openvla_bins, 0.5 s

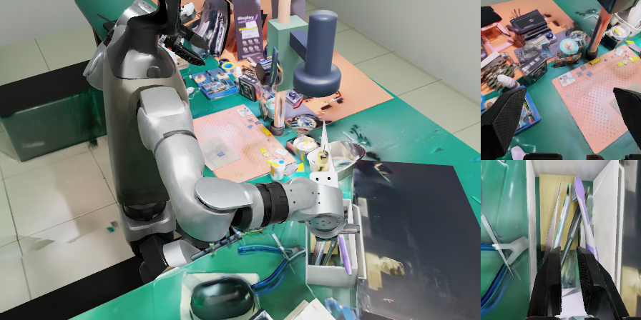R 158 135 842, 21 39 90, 98 -6 -20, 13. L -90 -265 1133, 83 46 32, -6 64 -77, 82. Camera 731, -2 -74 -67

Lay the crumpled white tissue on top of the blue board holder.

128 112 113 128 128 128 40 128 128 128 128 128 128 255
